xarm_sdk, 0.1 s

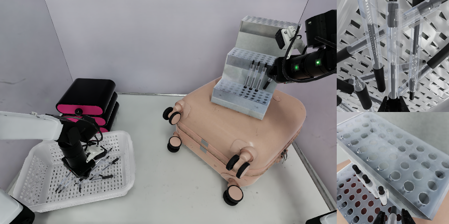R 369 -305 385, 77 15 -61, 20 -98 0, 17. L 209 308 38, 0 0 -100, -59 -81 0, 8. Camera -176 8 685, 76 1 -65, 3 -100 2
right.set_servo_cartesian([369.4, -304.8, 384.7, 179.6, -52.1, 11.8])
right.set_gripper_position(159)
left.set_servo_cartesian([208.7, 307.9, 38.1, -179.8, -0.2, -36.1])
left.set_gripper_position(75)

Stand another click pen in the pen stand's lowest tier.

right.set_servo_cartesian([349.2, -306.2, 406.1, 180.1, -53.6, 11.4])
right.set_gripper_position(151)
left.set_servo_cartesian([208.6, 308.0, 60.3, -179.8, -0.3, -36.1])
left.set_gripper_position(0)
